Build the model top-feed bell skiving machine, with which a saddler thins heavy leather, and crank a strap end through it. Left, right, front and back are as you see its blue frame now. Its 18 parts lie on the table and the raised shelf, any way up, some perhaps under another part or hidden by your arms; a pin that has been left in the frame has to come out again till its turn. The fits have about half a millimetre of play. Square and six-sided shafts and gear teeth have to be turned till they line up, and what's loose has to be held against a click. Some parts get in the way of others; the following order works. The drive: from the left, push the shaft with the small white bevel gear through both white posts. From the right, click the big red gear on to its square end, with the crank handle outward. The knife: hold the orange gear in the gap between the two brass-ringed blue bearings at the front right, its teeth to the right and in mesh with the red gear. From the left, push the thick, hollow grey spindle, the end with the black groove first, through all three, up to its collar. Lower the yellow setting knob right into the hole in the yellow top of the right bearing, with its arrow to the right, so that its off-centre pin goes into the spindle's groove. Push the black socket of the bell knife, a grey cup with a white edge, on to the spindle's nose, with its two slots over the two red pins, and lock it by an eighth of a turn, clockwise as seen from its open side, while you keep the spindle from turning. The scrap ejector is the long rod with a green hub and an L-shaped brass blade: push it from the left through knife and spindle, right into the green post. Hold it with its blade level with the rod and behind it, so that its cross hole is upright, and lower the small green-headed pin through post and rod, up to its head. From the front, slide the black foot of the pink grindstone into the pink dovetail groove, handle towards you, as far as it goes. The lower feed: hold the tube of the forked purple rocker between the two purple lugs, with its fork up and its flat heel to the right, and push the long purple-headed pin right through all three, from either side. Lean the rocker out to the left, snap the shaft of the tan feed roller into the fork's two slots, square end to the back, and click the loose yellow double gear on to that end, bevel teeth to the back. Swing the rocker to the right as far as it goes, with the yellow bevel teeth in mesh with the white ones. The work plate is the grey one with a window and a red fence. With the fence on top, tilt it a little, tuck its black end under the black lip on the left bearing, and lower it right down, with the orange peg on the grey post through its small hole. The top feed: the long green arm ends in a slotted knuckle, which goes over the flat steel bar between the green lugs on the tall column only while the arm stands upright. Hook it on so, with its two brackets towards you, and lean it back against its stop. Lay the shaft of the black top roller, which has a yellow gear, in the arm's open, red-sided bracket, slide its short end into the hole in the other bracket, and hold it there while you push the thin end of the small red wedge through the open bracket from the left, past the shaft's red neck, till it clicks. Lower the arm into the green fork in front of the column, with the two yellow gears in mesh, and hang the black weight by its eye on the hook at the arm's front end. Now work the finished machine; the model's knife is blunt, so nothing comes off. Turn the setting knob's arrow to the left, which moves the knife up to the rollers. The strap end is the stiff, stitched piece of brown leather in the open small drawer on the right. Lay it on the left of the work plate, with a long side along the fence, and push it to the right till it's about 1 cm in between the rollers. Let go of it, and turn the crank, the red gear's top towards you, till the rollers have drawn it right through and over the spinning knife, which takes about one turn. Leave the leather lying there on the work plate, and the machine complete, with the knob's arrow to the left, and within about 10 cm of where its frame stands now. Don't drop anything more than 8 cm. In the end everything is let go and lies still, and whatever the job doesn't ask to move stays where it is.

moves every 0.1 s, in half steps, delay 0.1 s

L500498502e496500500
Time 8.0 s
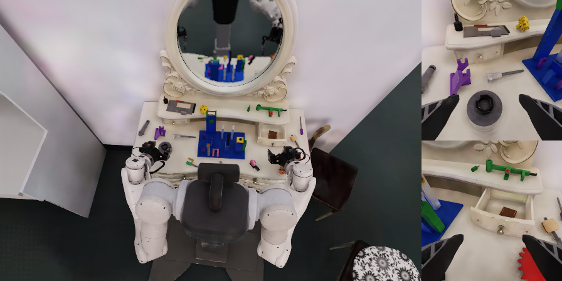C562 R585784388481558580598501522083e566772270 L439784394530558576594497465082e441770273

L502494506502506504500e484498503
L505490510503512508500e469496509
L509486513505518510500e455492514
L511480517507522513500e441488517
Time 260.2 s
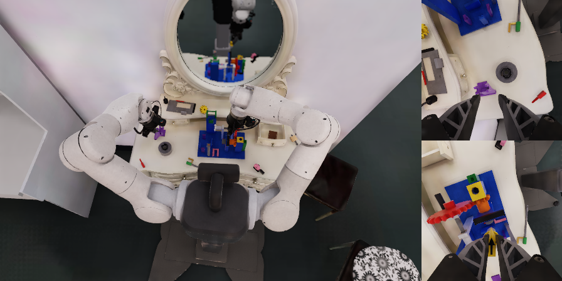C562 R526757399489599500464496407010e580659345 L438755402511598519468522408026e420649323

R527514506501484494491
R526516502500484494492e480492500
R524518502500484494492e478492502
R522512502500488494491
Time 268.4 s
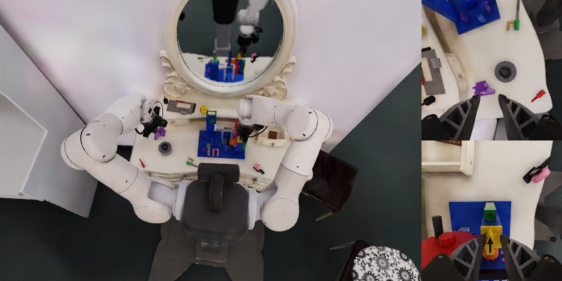C562 R540774400498600500493500400022e577661349 L438756402510598519467522408026e420649323

R502418502
R500444504
R500480506
hold
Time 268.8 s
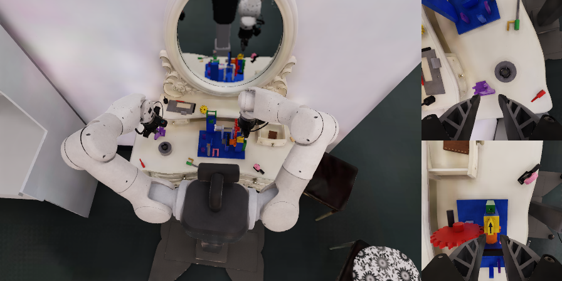C562 R540764401498600500493500400022e577657344 L438756402510598519467522408026e420649323

hold
R470476500503504510540
R440454499504506522540
R426442498506508526540
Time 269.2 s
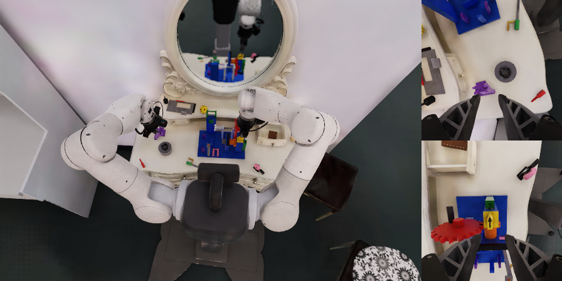C562 R534760400491600501491500400055e579656343 L438756402510598519467522408026e420649323

R426442498506508526527
R426442498504508526515
R426442498504508526505
R426442498506508526500
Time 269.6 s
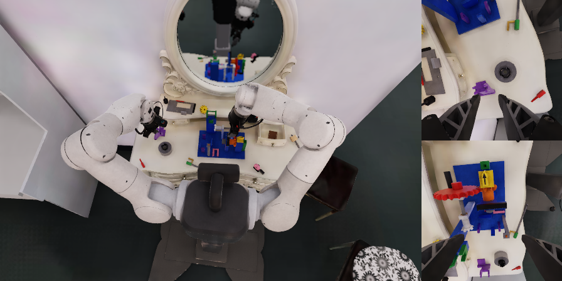C562 R521750400475597505485501401081e582655340 L438756402510598519467522408026e420649323

R428442498506508526500
R458464497503504514500
R486488499
hold
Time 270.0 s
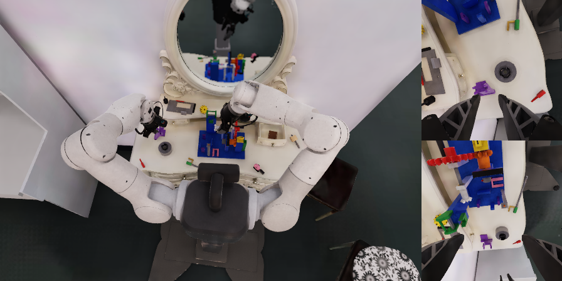C562 R510741400463592509480502402082e584655339 L438756402510598519467522408026e420649323

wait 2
R494504500e498504504
R480518506502498502500e496512518
R459538509504494504500e489526537
R435556509504492506500e483544556
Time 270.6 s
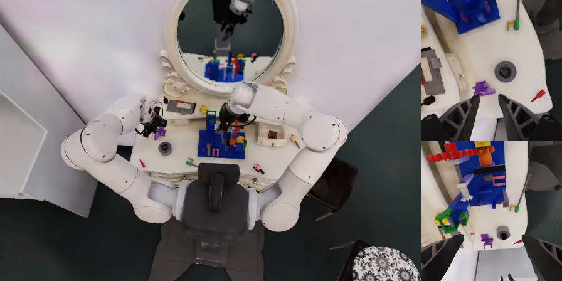C562 R507743401462592510481503402082e583657341 L438756402510598519467522408026e420649323

R414570509505492508500e478560568
R398578504505494512500e474576574
R383580496503496516500e472590575
R374574486502498520500e470604571
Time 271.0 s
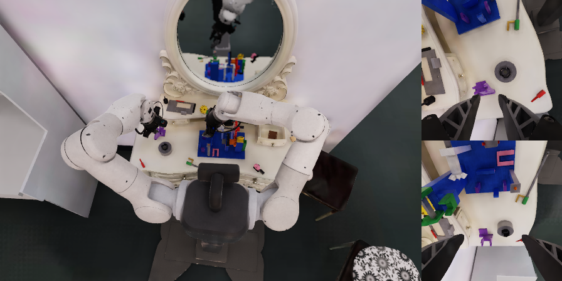C562 R487759404454588514484507402082e578672355 L438756402510598519467522408026e420649323

R372566480502502524500e469612563
R376558478500506526500e470618551
R384546476496508526500e469618539
R398534476494512525500e470612527
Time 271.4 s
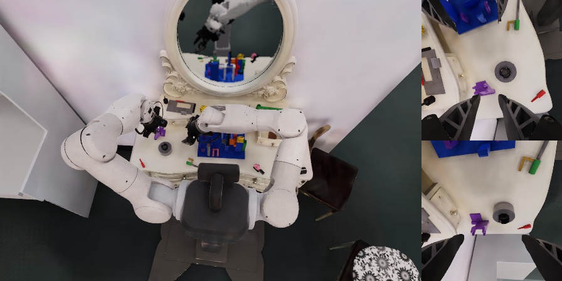C562 R462770401441579517479506402082e572693365 L438756402510598519467522408026e420649323

R416526481494514523500e475600514
R434520483494514519500e479586508
R453514490493512515500e484564501
R471506494497508508500e490538499
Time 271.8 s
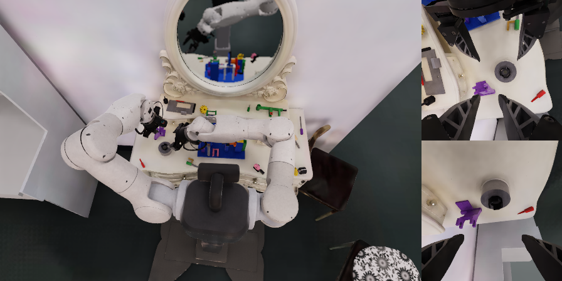C562 R449774398433572521469499405082e568709368 L438756402510598519467522408026e420649323

R490502499e496516500
R496498498
hold
hold
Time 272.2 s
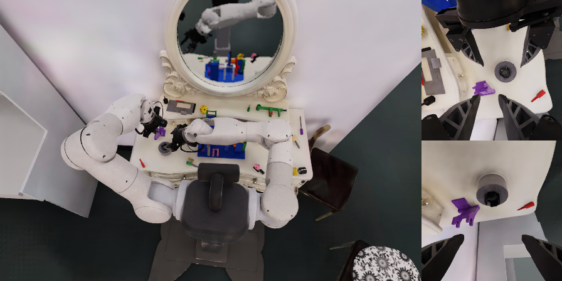C562 R447774398433571522467498405082e566715368 L438756402510598519467522408026e420649323

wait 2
R500528502e498518498
R499588506e489560493
R502642500e483592485
R505632488e487580483
R503568488e493540491
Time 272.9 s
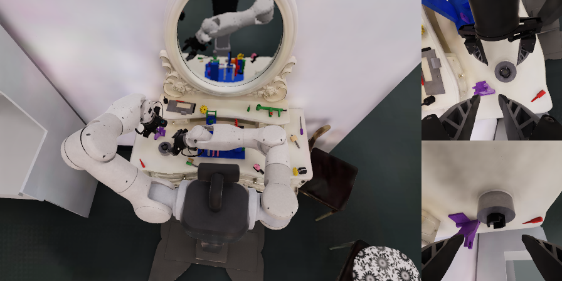C562 R447795398433571522468499405082e565724367 L438756402510598519467521408026e420649323

R500516496
hold
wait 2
R492508503
R486514503500502500500
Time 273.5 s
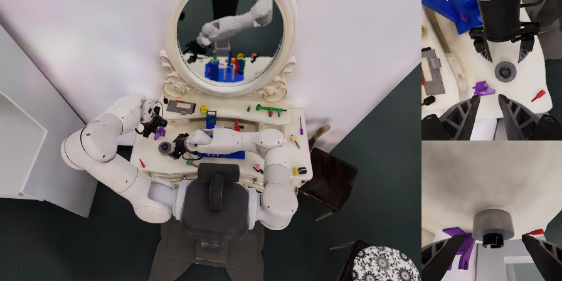C562 R447797398433571522467498405082e564728366 L438756402510598519467521408026e420649323

R486518501502504498500
R488518501
R488518499
R490516501502502500500
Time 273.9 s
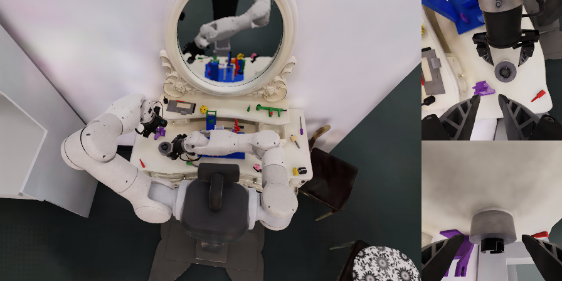C562 R444800399434571524466499406082e560730365 L438756402510598519467521408026e420649323

R492514501
R492512501
R492510503
R494510502
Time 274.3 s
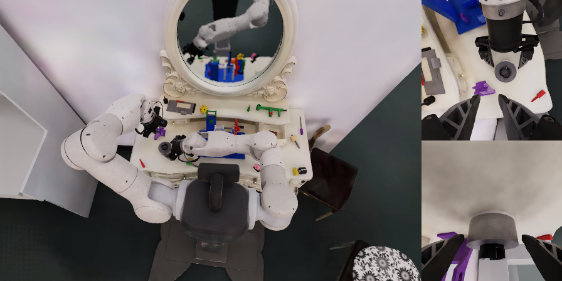C562 R442802399434571525465500406082e558731365 L438756402510598519467522408026e420649323

R494510500500502498500
R494510500
R494510499
R498508502
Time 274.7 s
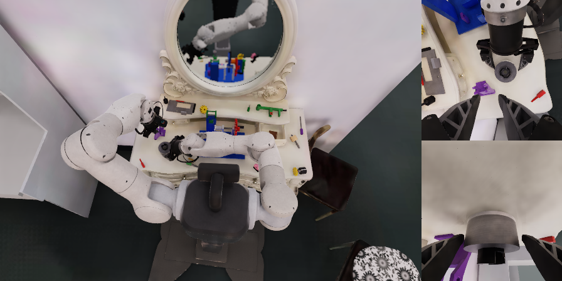C562 R441804399434571525464500407082e556732365 L438756402510598519467522408026e420649323

R496508500
R494508502
R494508500
R496508502
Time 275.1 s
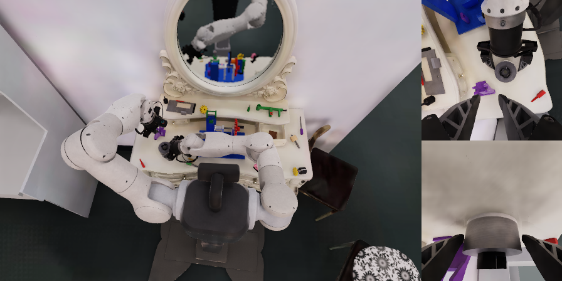C562 R440805400434571525464500407082e555733365 L438756402510598519467522408026e420649323

R494508500
R494510502
R494508500
R498506500
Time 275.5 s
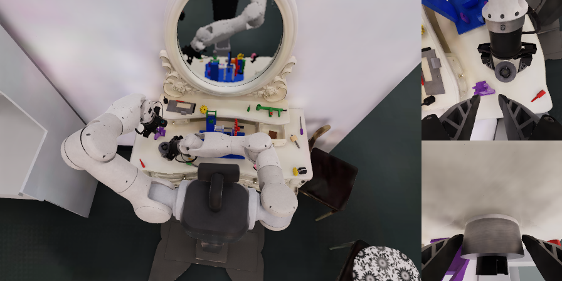C562 R439806400435571525464500407082e553733364 L438756402510598519467522408026e420649323

hold
R500502500500500500460
R500502500500500500460
R500502500500500500460
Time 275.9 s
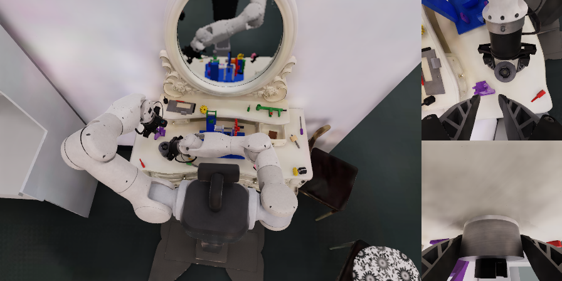C562 R439806400434571525464500407072e553733364 L438756402510598519467522408026e420649323

R500502500500500500460
R502502498500500500460
hold
hold
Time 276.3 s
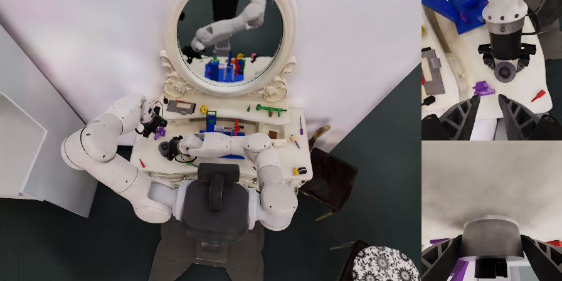C562 R438806400434571525464500407072e553733364 L438756402510598519467522408026e421649323

hold
hold
R502474502 L500454500500500498493
R502446502 L500408500500500498493
R506418503502498506490 L514400499495496488500
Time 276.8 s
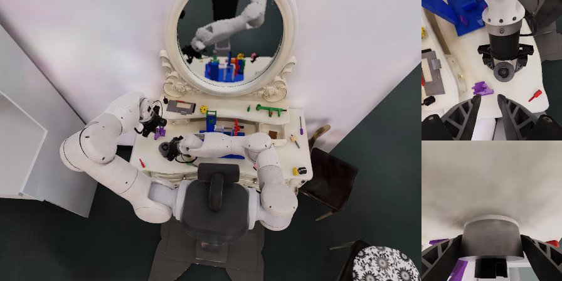C562 R439803400435572525464500407072e555732365 L438748401511598518467521408019e420648321

R512412503503498510490 L529420490488494477500
R516436503501498510490 L523456492490496481500
R512454501501498510490 L514480499495498488500
R514466501501498508490 L512494495495498490500
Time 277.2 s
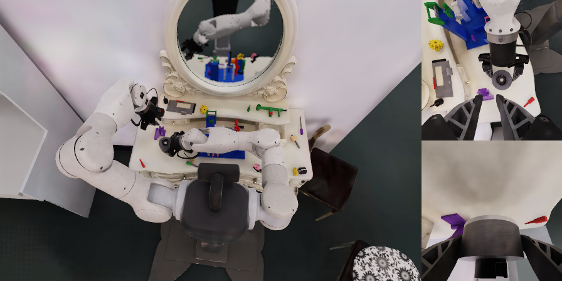C562 R442792399431568524465498406072e561727366 L443737399522597512472518406019e420647316

R512464503503498508490 L512496495495496490500
R512464503503498508490 L511496493493498493500
R512466501501498508490 L509496493493498493500
R512466501501498508490 L512496495495498490500
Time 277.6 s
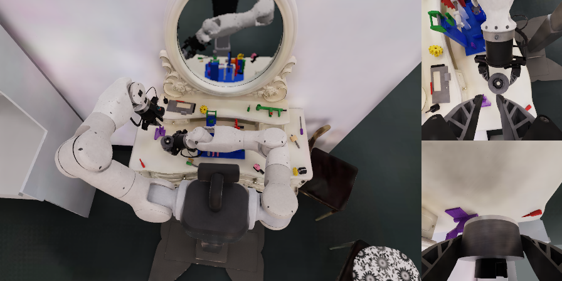C562 R446786399427564523467497406072e567726366 L445737398528596508475515404019e419648317

R508472501503498508490 L508496497497498492500
R508472503503498508490 L508498497495498492500
R510470501501498508490 L510498495495498492500
R512466503501498508490 L512500495495498492500
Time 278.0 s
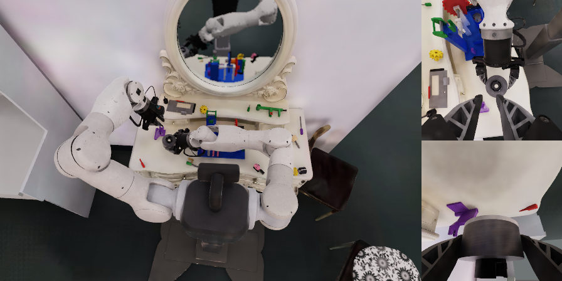C562 R448782399424561522468496405072e572725365 L447736397533594506478514403019e417649318

R512464501501498508490 L511498493493498491500
R512464503503498508490 L511498493493498491500
R512464503503498508490 L512498495495496490500
R514466503503498508490 L512500495495496490500
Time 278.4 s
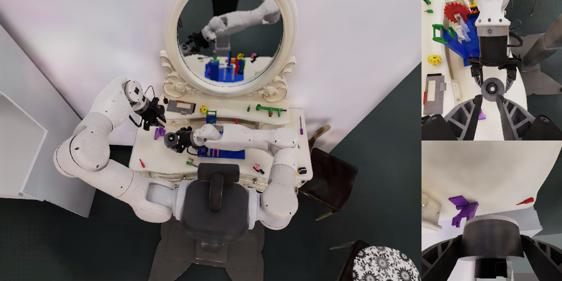C562 R451777398421557521470494405072e577723364 L450736395539592502480511403019e416650318

R508472501502500506490 L508500495496498494500
R508472501500500506490 L508500495496498494500
R510468501501498508490 L510500495495498492500
R514466505501498510490 L510500495493498491500
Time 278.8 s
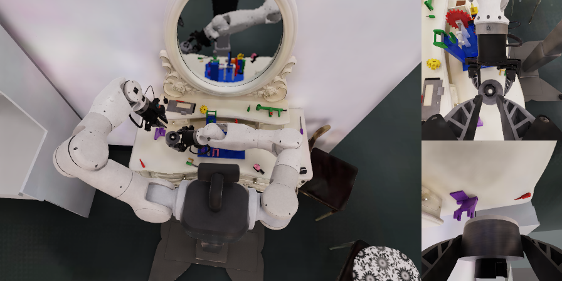C562 R453773398419555521471493405072e580722363 L451736394543590500482509402019e415651319

R514466501503498508490 L512500495493498491500
R514464501503498508490 L512500495495498490500
R512462501503498510490 L511500493495496490500
R512466503501498508490 L511500493493496491500
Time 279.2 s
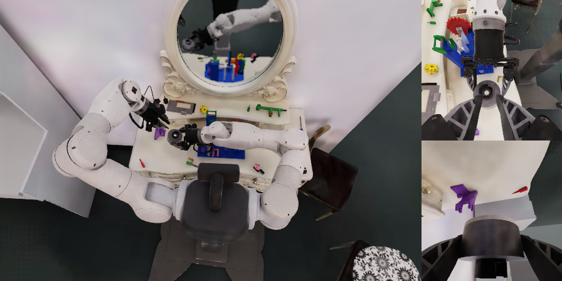C562 R457767398415550520473492404072e585721362 L454736393549587498484506401019e413653320

R508474501500498506490 L507500493496498494500
R510472503502498506490 L506500496496498494500
R512468501503498508490 L510498495495498492500
R514464503503498508490 L512500495493498491500
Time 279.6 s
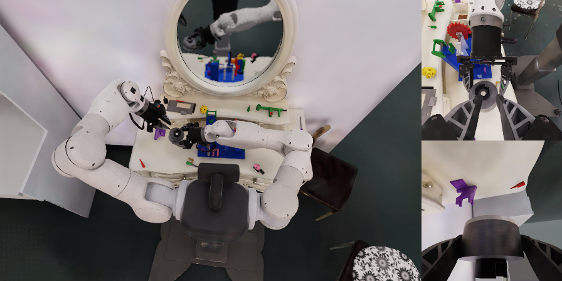C562 R459763397413546519475491404072e589720360 L456736392553584495486503401019e412654320

R514464501501498508490 L512500495493498491500
R514464503501498508490 L510500495495496490500
R512466501503498510490 L512498495495496490500
R512466501503500510490 L511500493493498491500
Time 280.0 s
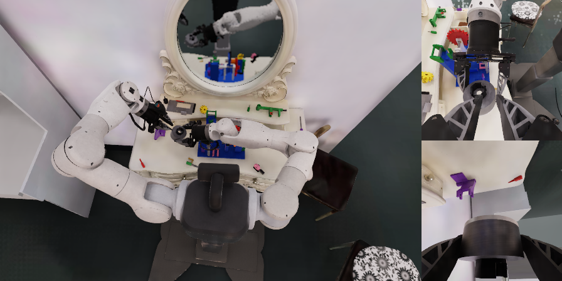C562 R462757397411542517477490403072e593719358 L458735391559580493488501401019e411655321

R510474501500500506490 L507502493496500494500
R510472501500498506490 L508500497496498494500
R514468501503498508490 L510498497495498492500
R516466503503498510490 L512500495493498491500
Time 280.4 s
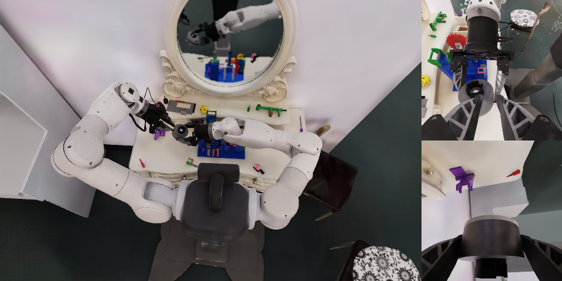C562 R464754397409539516478489403072e595718356 L460735390562578491489498401019e410656321

R516468501501498508490 L512500495495496490500
R516466501501498508490 L512500495495496490500
R514464501503498510490 L512500495493498491500
R514466501503498510490 L512500495493498491500
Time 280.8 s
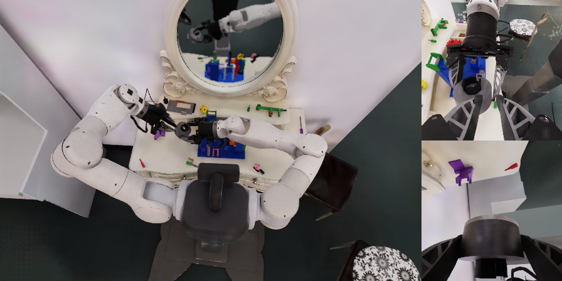C562 R468748397407533515480488403072e599717354 L462735389568572489490494401019e408658322

R510476501502498506490 L508498499496498494500
R514478501501498508490 L508498497496498494500
R520476498501498510490 L510500497495498490500
R526476500501498512490 L512500497493496489500
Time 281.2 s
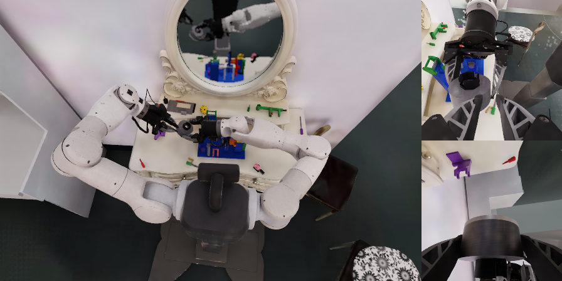C562 R471744396405528514482488402072e602717351 L464735388572568488491491401019e407660323

R524476498503496512490 L514500499493496491500
R524478502503498512490 L514498499493498491500
R524478502501498512490 L514500497493498491500
R520482500501498510490 L508500499495498492500
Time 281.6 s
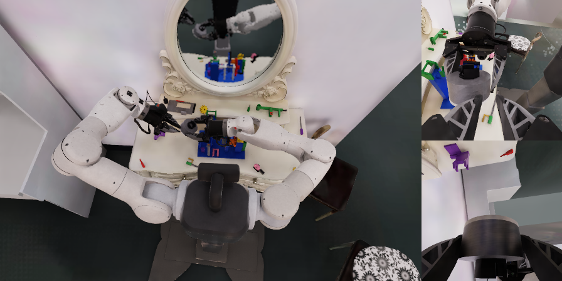C562 R476741396403521512486487402072e605718348 L467735388576563486493488401019e406661324

R520486500501498510490 L510498499495498490500
R526488500501498512490 L514498501493496489500
R530490502501498514490 L516500501491496489500
R530492502503496514490 L514500501491496489500
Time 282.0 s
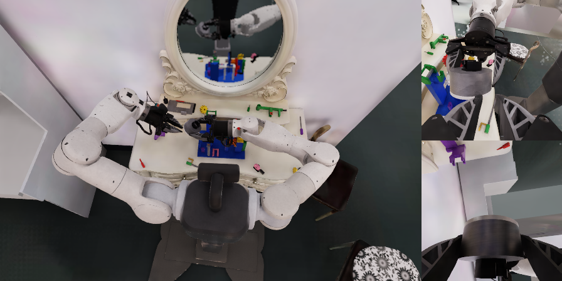C562 R481739395401512509489486402072e609719345 L470735388581557485494483402019e404664326

R530492502503496512490 L514498501493498489500
R524492504501498510490 L510498501495498490500
R524494502501498510490 L512498503495498490500
R526498500501498512490 L514500503493496489500
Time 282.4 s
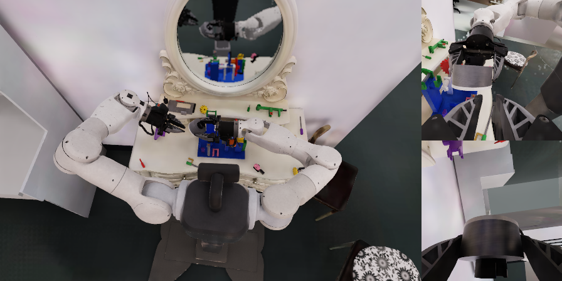C562 R486739394400504506493486401072e611721342 L472735388585550484494479402019e403666328

R530500502501498514490 L514500503493496487500
R530500502501498514490 L514500505493496489500
R530500504501498514490 L515498507493498489500
R524498502501498510490 L512498505493498491500
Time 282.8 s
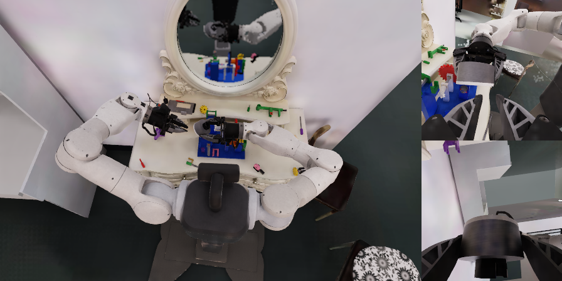C562 R492739393400495504497486401072e612723339 L476735389589542484494475403019e402669330

R524498502501498510490 L510500505493496491500
R528498502501498514490 L513498507493496489500
R530502504501498514490 L515500507493496489500
R530502502501498512490 L515500507493498489500
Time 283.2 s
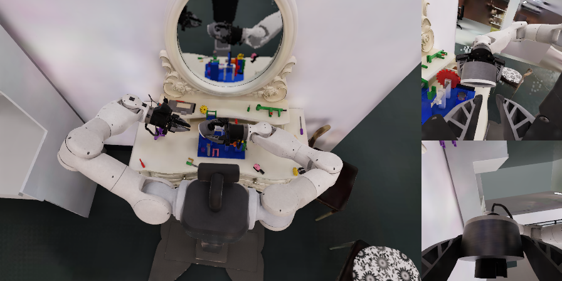C562 R497740393401486501501486401072e612725338 L478735389593534484495470405019e402672333

R530498502501498512490 L515498507493498489500e491526511
R526498502501498510490 L511498507495496490500e489524507
R524500504501498512490 L511500507495496490500
R528500504501498514490 L513498507493496489500
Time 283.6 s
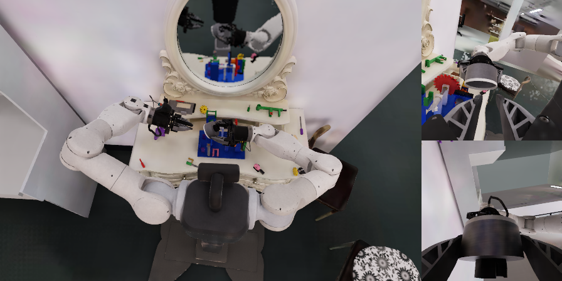C562 R503740392402479499504487401072e612727337 L481734391595527485494467406019e401676335

R528502502501498514490 L513500507491496489500
R528500500501498514490 L515500509493498489500
R528498500501496512490 L515500509493498489500
R522498502501498510490 L511500507495498490500
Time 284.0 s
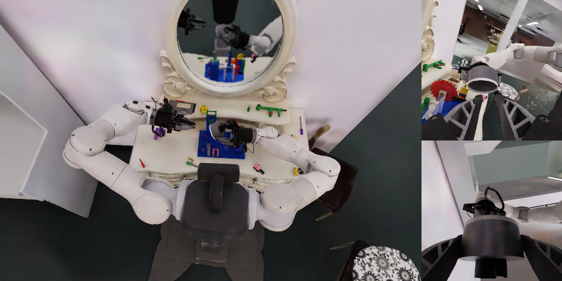C562 R509742391405470496508487401072e612730336 L484734392597518485493462408019e401679338

R510496505500500506490 L515498509493496487500e493526511
R500496502 L523498512488494481500e495534516
R498494502 L525500514486494479500
R498494502 L515502509491496489500
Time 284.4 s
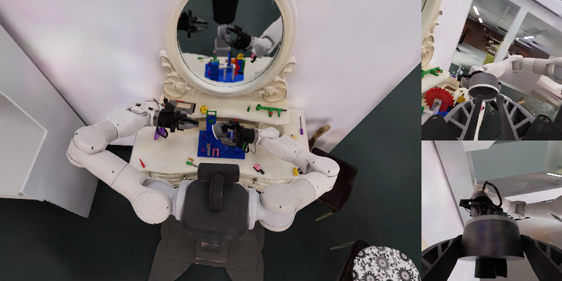C562 R510742392405468496508487401072e612731336 L488734394599505488491456411019e400683341

R498494502 L517502509491496489500
R498494502 L523500512489494483500
R498494502 L525506512488496479500
R500494502 L515504509493498487500e499530514
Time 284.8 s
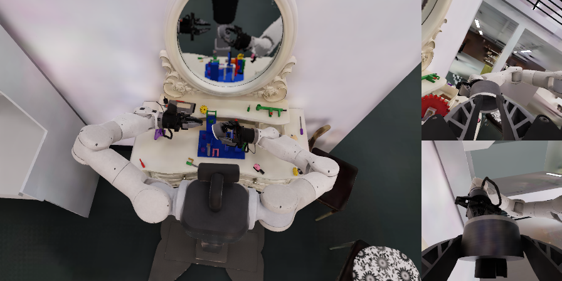C562 R510742392405468496508488401072e612731336 L493734396599493491489451414019e402688345

L513512507493496491500e499530510
L515514511491494487500
L519520510489496485500
L517518509491496487500
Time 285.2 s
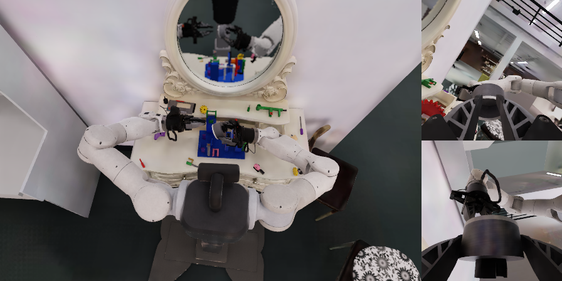C562 R510741392405468496508488401072e612731336 L496736398599484494486447417019e403694348

L511514507495496490500
L504516504e498528504
L502518504e496526502
L498520504
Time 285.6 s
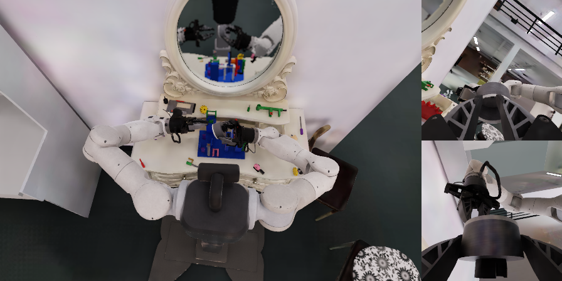C562 R510741392406467496508488401072e612731336 L498740399598479496485445418019e404698351

L500518502
L500516500500500498500
L500514500
L500514502
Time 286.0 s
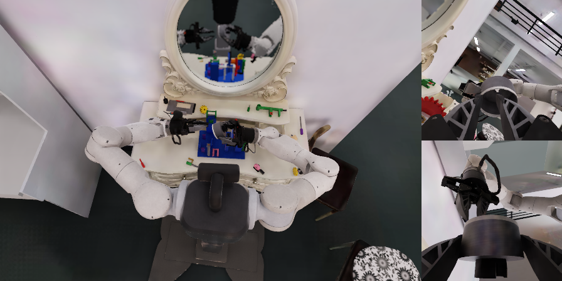C562 R510741392406467496508488401072e612731336 L498743399598479496485445418019e404701352

L500510502e496518498
L500510502e494520495
L498510504
L498510502
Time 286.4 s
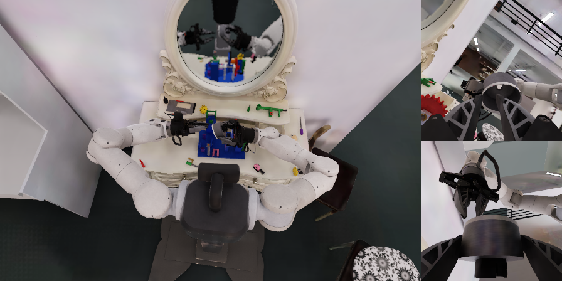C562 R510741392406467496508488401072e612731336 L498745399598479496485445418019e404704352

L498510502
L500510500
L500510500
L500508500
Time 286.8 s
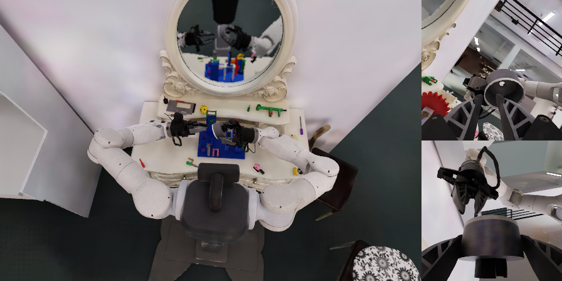C562 R510741392406467496508488401072e612731336 L498747399598479496485445418019e404705352

L500508502498500498500e496518496
L500508502e496520494
L498512502
L498508502
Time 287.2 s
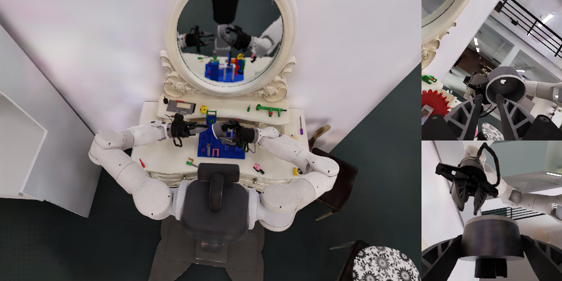C562 R510741392406467496508488401072e612731336 L498749399597478496484444418019e404707352

L498504502
hold
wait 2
L520498502
L536494503500496500500
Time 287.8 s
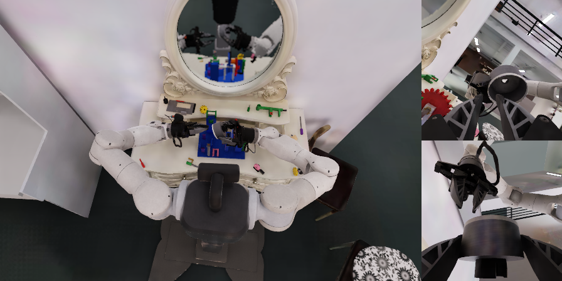C562 R510741392406467496508488401072e612731336 L499750399598478497485444418019e405708353

L538492501
L520494498
L516494501
L518494503
